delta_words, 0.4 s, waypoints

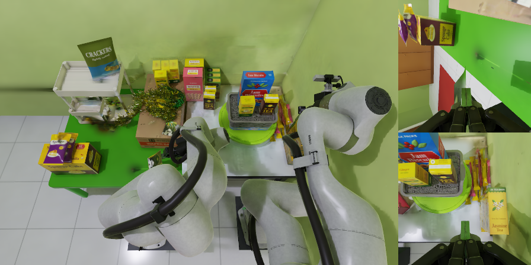R 401 741 486, -6 87 48, 100 6 2, 0. L -187 1010 413, -86 51 -6, 50 85 19, 2. Camera 1143, -1 88 47, 100 1 0

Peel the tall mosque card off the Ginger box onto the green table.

R right 10 up 3 near 15 tipnear 1 cw 1 tipright 3 L left 47 down 61 near 15 tipnear 7 cw 7 tipleft 5 close 2
